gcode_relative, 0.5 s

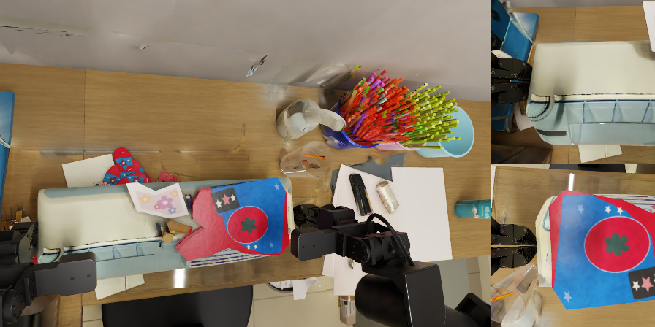R 290 -172 131, 22 11 -97, 97 3 23, 0. L 285 359 131, 30 -3 -95, -95 -3 -30, 0. Camera 316 197 842, 12 -33 -94, -4 -94 32

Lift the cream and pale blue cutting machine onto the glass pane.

T1 G91 G1 X-0.9 Y-4.9 Z0.1 A0.1 B0.1 C0.2 S0.3
T2 G91 G1 X-0.9 Y5.0 Z-1.3 A-0.4 B-0.1 C-0.3 S0.0
